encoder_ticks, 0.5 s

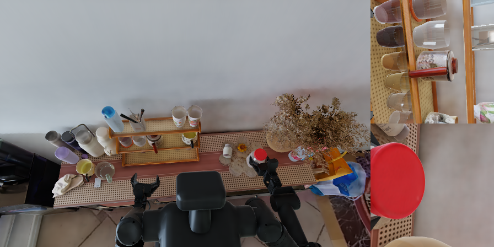R joints 51 -36 -23 -121 -40 10 6, 345 -405 329, 90 13 -43, 14 -99 -1, 74. L joints 71 9 7 -148 7 2 -2, 250 237 409, 95 -12 -29, -13 -99 -2, 107. Camera 6 55 1490, 44 -3 -90, -4 -100 1
2632,1636,1791,677,1596,2156,2118,74,2861,2152,2123,359,2125,2073,2023,107

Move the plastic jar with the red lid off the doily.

2708,1616,1785,557,1622,2169,2131,64,2861,2152,2123,359,2125,2073,2023,107
